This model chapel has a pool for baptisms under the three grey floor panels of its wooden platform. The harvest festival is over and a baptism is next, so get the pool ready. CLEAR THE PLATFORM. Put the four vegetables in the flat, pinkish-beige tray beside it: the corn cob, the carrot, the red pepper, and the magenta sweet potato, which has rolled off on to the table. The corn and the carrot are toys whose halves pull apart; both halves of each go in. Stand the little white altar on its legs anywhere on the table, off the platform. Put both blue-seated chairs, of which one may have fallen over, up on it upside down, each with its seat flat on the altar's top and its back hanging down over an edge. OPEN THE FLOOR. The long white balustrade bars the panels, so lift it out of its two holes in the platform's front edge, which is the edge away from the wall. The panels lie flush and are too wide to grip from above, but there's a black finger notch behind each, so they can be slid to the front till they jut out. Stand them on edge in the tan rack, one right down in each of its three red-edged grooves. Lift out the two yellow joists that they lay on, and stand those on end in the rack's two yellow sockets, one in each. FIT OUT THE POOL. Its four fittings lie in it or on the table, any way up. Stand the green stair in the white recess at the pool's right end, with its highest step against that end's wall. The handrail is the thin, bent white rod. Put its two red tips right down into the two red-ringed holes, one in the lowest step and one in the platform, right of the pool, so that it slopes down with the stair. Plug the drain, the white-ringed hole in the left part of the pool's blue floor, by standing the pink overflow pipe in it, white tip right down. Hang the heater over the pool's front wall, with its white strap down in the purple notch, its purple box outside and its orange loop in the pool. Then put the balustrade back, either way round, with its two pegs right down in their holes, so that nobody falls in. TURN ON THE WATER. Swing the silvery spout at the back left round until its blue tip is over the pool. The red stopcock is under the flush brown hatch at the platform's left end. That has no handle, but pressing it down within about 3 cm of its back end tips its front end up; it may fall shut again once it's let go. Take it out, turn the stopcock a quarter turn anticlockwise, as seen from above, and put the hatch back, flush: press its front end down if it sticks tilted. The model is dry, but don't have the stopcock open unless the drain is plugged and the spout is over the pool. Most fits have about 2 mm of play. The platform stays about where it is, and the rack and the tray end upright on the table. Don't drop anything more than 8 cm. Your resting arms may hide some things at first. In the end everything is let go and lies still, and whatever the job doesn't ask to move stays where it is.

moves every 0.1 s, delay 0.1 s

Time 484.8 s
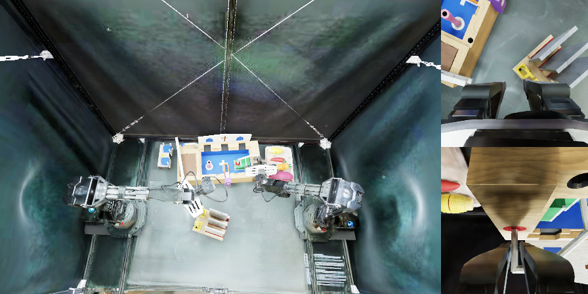C565 R557784368498558581600500502007 L484759307526596513451502587024

R501504500
R501503500
R501503500
R502504499
R501504500
R501504500
R501504500
R501504500
R501504500
R501503500499500499518
R501504500499500498518
R501502499500500499514
hold
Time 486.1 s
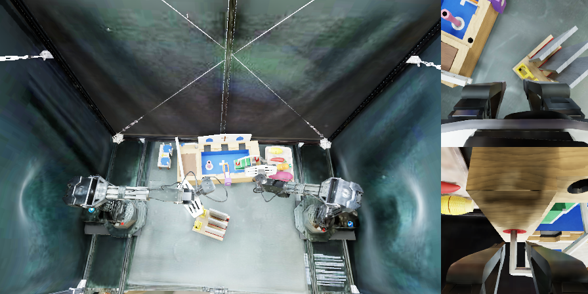C565 R557785368498559581600500502023 L484759307526596513451502587024

hold
hold
hold
R501490488 L496501509498493501500
R503481476 L491502518497486501500
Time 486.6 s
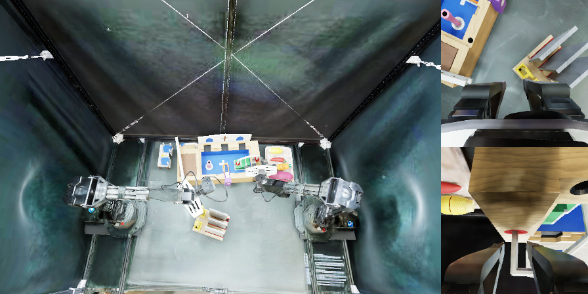C565 R557785368499559581600499501024 L484759307526596513451502587024

R500479476 L491502519497486501500
R506478476 L491501521497486501500
R514475477 L490501521496485501500
R516474478 L490500520496485501500
